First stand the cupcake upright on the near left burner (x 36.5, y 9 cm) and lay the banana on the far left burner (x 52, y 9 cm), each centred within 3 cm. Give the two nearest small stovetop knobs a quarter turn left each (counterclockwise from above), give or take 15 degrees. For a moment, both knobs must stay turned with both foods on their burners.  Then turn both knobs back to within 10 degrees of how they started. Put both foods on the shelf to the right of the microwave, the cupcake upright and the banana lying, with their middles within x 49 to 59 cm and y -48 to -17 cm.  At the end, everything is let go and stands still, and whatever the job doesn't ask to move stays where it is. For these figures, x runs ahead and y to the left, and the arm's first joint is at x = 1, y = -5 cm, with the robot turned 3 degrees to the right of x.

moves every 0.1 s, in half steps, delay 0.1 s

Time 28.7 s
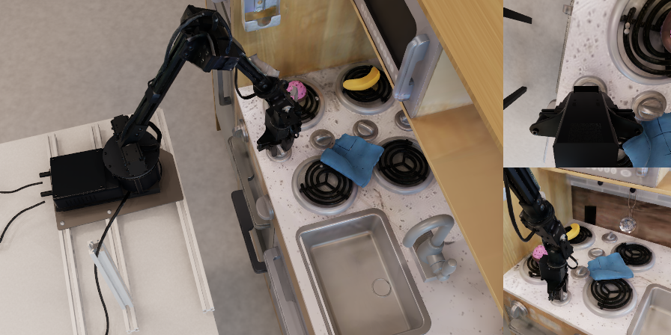C560 R512782421499600500414499449021

R508474503501580496500
R504488501500590497500
R502492501500590500500
R502494501500588500500
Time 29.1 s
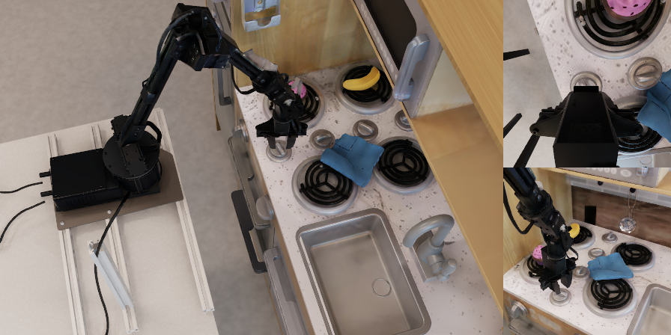C560 R513779421500600499400500503021

R502492501500590500500
R500494500500592500500
R499494502500592500500
R518494506500558500500
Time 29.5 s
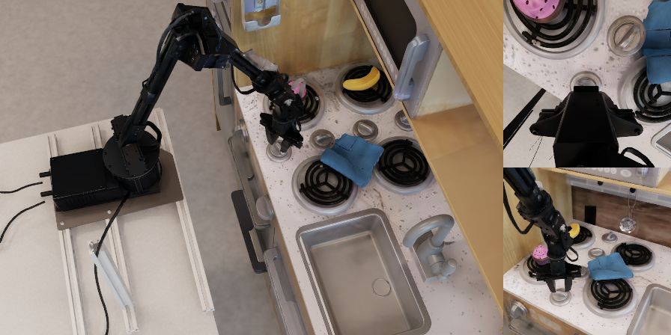C560 R513779422499600499426500567021

R535494510500528500500
R558494517501528498500
R568496520500534500500
R546498513500520500500
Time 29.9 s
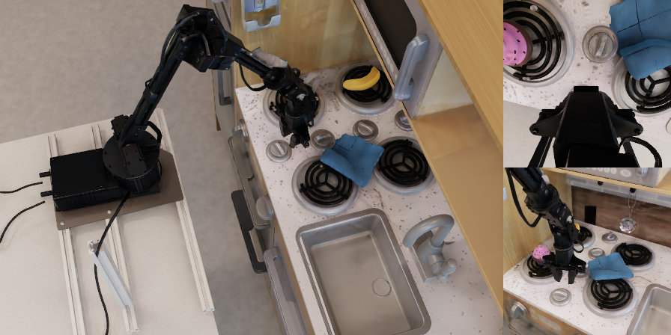C560 R521777425500600500449500586021

R544500512500518500500
R556498516500530500500
R562502515500528497500
R550508511500522500500
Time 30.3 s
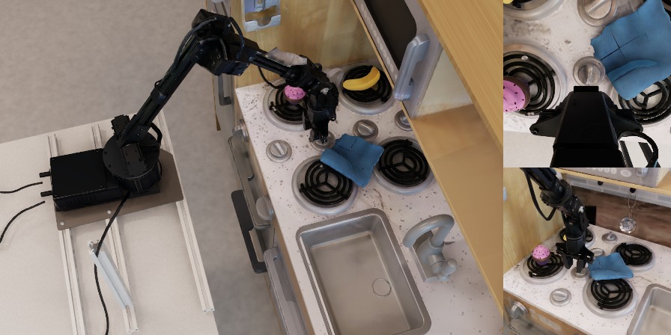C560 R530777428500600500463500593021

R529524505499512502500
R515538504500506500500
R504536501
R504526501
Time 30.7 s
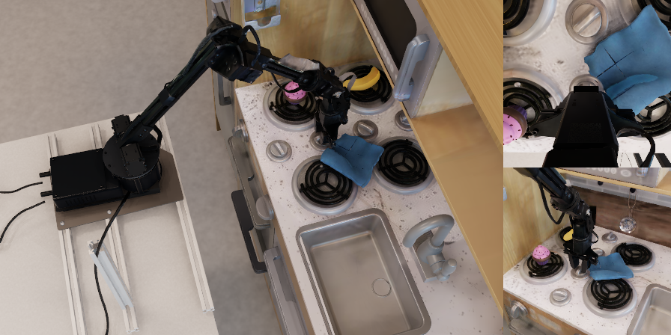C560 R536783429498600499473500596021

R506508502501500498493
R502504501500500500493
R500504500499500502489
R498504499499500502490
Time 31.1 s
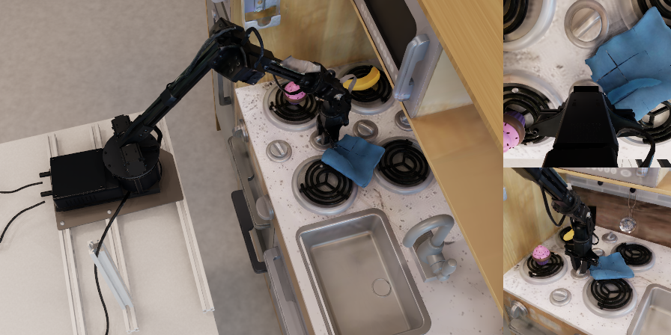C560 R537784429500600500473500596013

R497504500500500500492
R498504499500500500495
R498504499499500502495
R501504498500456500490
R500504500500410500490
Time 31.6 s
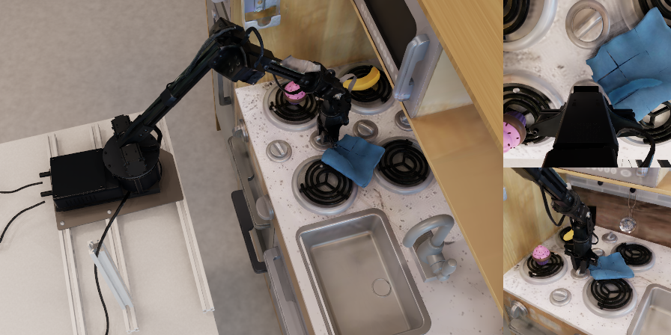C560 R537784430500600500467500594010

R500504500500398500490
R502502497500400500490
R502502497500400500490
R501504496500400500490
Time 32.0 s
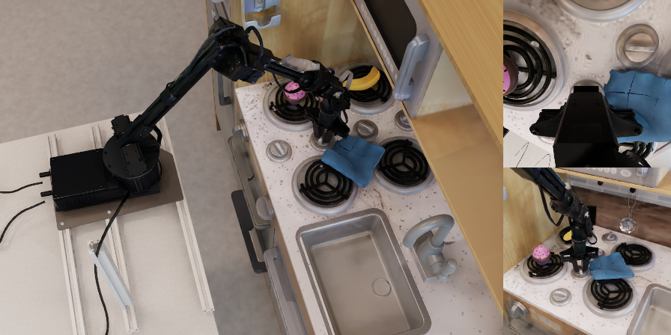C560 R536784430500600500411500545010

R502504494501414498490
R504504495501428498490
R507502495501448498490
R505498494501466498490
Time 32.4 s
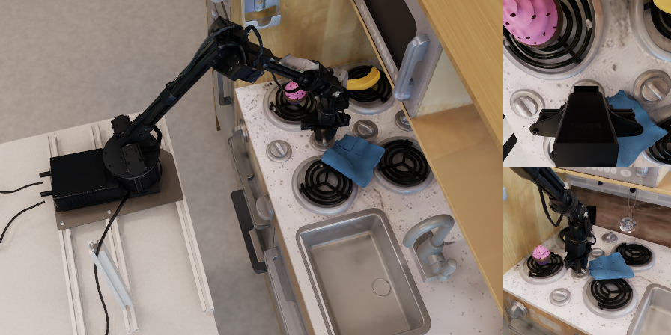C560 R535784430500600500401500485010

R505492494501484498514
R507486495500498497511
R507464495500500497508
R504442498
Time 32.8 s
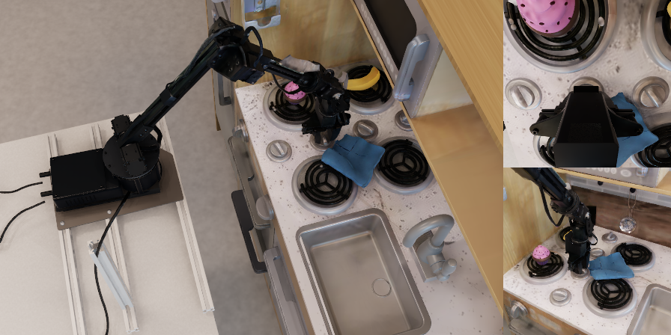C560 R536784428500600500403500474021

R504454501
R506470502
R500488500
R498492499
